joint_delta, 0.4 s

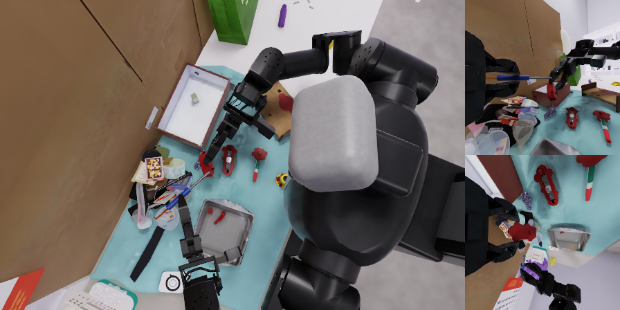R joints -12 -37 30 -117 64 -45 36, 337 40 169, 22 81 -55, -14 58 80, 55. L joints 5 100 -49 -131 -41 9 38, 342 190 242, 63 -76 -17, 0 22 -98, 16. Camera 199 141 1059, 7 -16 -98, -91 -41 0

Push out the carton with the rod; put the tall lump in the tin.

R588662574574379662580459 L588512539688783136581484
